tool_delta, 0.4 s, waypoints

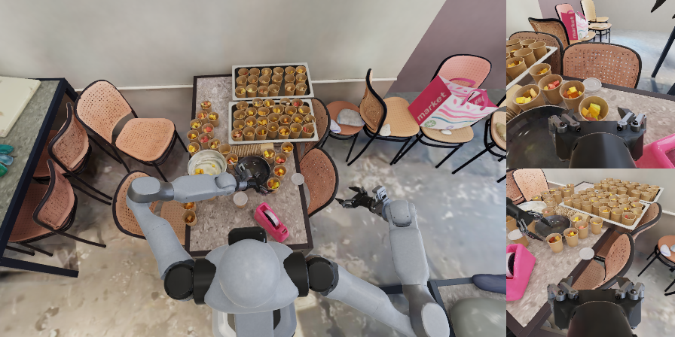R 408 1145 471, -43 70 57, 80 1 59, 90. L 80 1254 574, 73 62 28, 36 0 -93, 90. Camera 1356, -1 88 47, 100 1 0

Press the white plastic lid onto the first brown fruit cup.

R523513661526468465500 L500500500
